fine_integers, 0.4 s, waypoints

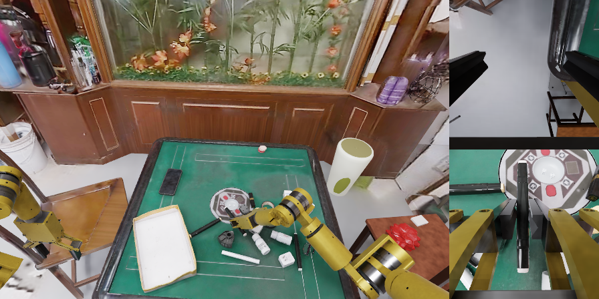R 581 -54 53, 48 32 -82, 57 -82 1, 15. L 343 497 142, -1 3 -100, 2 -100 -3, 91. Camera -24 -21 975, 74 2 -67, 6 -100 3
58050,-5386,5273,-27085,-8492,-8666,1512,34255,49662,14162,-31156,-306,215,9081

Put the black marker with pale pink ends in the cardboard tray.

51340,8095,10792,-23914,-13985,-9752,0,34268,49658,14174,-31157,-306,209,9081
